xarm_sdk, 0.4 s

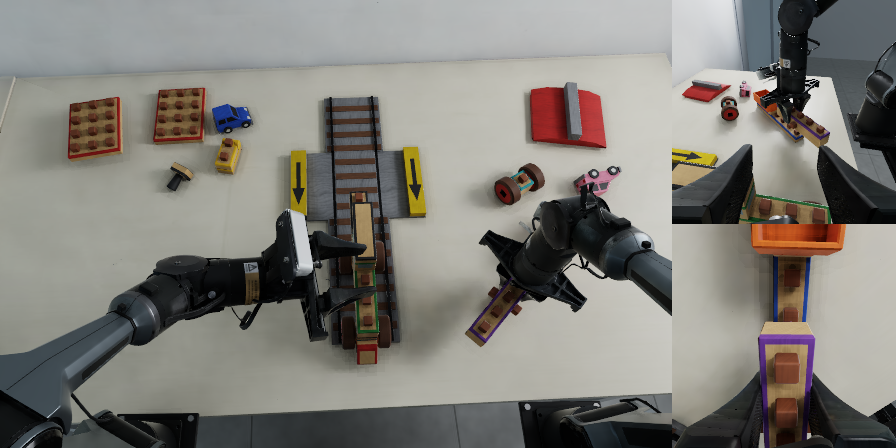R 221 -257 67, -3 0 -100, -69 -72 2, 31. L 204 -2 209, 15 -96 -25, -99 -16 0, 55. Camera -25 34 827, 43 -1 -90, -3 -100 0
right.set_servo_cartesian([221.3, -256.8, 67.2, 178.7, 1.4, -44.0])
right.set_gripper_position(265)
left.set_servo_cartesian([203.7, -1.8, 208.5, -178.9, -75.3, -82.1])
left.set_gripper_position(467)

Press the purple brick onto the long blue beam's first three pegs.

right.set_servo_cartesian([224.0, -264.2, 60.0, 179.5, 0.6, -44.9])
right.set_gripper_position(0)
left.set_servo_cartesian([201.0, -0.9, 208.3, -180.0, -75.3, -81.4])
left.set_gripper_position(476)
